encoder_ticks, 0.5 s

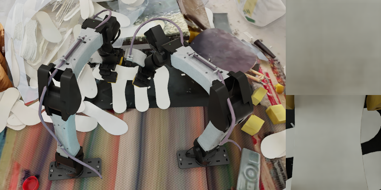R joints 26 91 74 -43 -22 -45, 324 -19 184, 25 55 -80, 96 -26 12, 84. L joints -24 112 105 -78 9 -97, 347 67 166, 2 -18 -98, 96 -28 7, 75. Camera -202 -1 893, 50 -4 -86, -9 -100 -1
2343,3079,2891,1558,1794,1540,84,1776,3317,3239,1162,2153,941,75

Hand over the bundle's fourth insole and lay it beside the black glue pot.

2352,3093,2887,1571,1794,1538,85,1776,3317,3239,1162,2153,941,70
